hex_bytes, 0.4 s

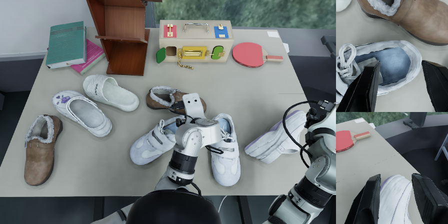R 441 491 256, 47 36 81, 87 0 -50, 34. L 56 558 269, -24 79 56, 96 11 26, 43. Camera 688, 0 88 47, 100 0 0

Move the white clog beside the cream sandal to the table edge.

80080080080080080092F95E6C68D381D8237A877E
